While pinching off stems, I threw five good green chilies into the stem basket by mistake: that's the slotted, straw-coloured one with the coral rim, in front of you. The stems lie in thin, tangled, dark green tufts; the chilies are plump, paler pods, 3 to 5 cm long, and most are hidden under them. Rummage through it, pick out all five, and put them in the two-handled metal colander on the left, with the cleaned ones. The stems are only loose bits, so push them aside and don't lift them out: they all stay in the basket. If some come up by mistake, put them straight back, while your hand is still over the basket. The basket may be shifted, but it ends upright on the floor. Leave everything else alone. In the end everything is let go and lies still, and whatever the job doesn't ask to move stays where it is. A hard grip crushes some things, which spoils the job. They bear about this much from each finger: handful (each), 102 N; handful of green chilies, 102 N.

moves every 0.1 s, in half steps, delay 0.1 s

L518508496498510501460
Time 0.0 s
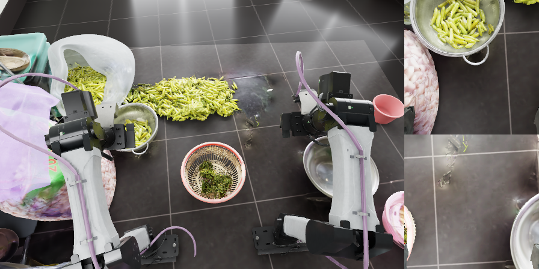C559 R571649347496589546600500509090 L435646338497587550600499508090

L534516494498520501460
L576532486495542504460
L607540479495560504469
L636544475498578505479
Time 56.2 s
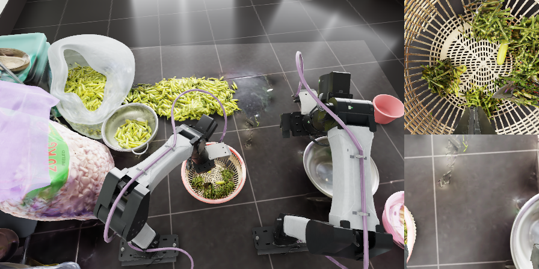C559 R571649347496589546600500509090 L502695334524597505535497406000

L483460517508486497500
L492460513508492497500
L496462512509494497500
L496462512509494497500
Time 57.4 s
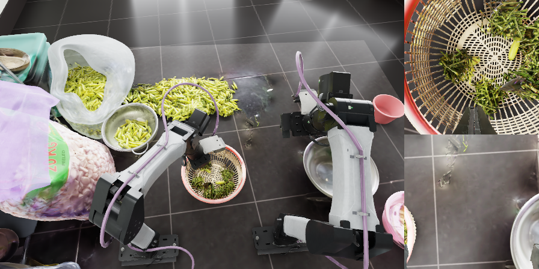C559 R571649347496589546600500509090 L499690337525596510542498409000

hold
L509516490500506500522
L519530481500514500522
L534552465500524500514
L547568454500534500500
L552570454502536499500
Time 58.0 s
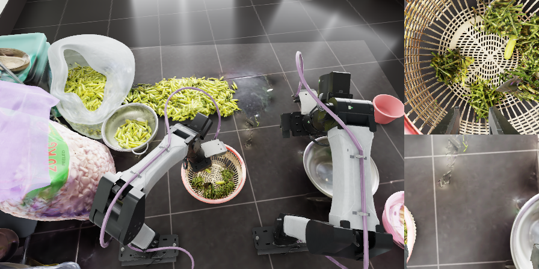C559 R571649347496589546600500509090 L501694334524597507538498408021

L551568463503536497500
L544566476503528497500
L540570482501522497500
L535572490499516498500
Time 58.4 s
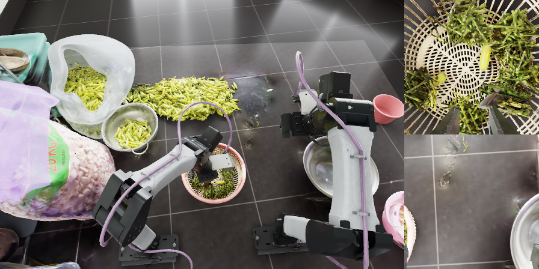C559 R571649347496589546600500509090 L506702328525597505524499403021

L530572496499512498500
L525564500499508498500
L523560498499506498500
L518548496499506498500
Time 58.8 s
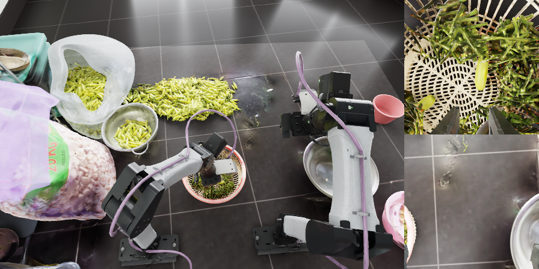C559 R571649347496589546600500509090 L509710327525597504521499402021

L515542495
L510532492
L507528491
L504526488
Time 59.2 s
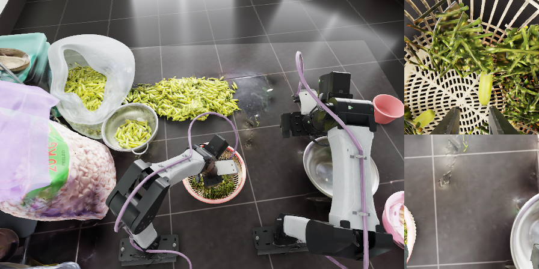C559 R571649347496589546600500509090 L511713329526596506520500402021

L501526485494504502500
L501526485494504502500
L500526483494504502500
L501522485494504502500
